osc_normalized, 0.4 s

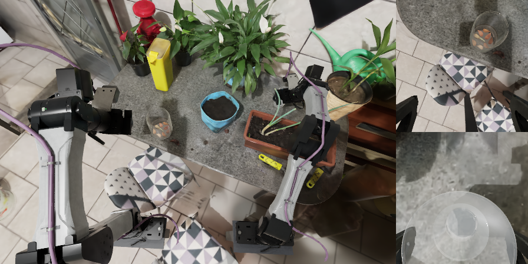R 590 -382 67, 51 11 -85, 22 -98 0, 89. L 276 271 307, 45 -1 -90, -1 -100 1, 90. Camera -15 14 832, 46 1 -89, 4 -100 1

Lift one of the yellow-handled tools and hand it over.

[-0.105, -0.018, 0.189, 0.001, 0.008, -0.003, -1.00, 0.000, 0.000, 0.000, 0.000, 0.000, 0.000, -1.00]
